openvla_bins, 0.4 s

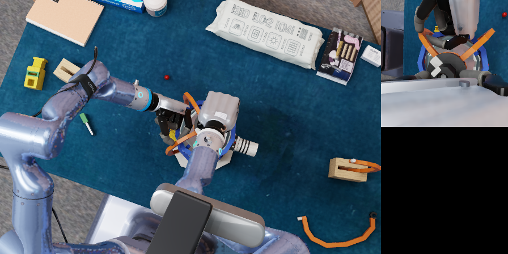R 43 -10 1090, -30 27 91, 24 -91 35, 43, tips -23 75 135, -29 136 135, -29 84 76, -47 87 73, -63 88 64. L -37 39 1150, 27 96 3, 72 -22 65, 12, tips 32 91 130, 36 122 128, 36 85 76, 53 87 71, 71 91 66. Camera 1363, 0 -17 -99

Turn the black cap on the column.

128 128 128 128 128 126 2 128 131 127 128 124 127 128 128 128 128 128 128 128 128 128 128 128 128 128 128 128 0 128 128 128 128 128 128 128 128 128 128 128 128 128 128 128
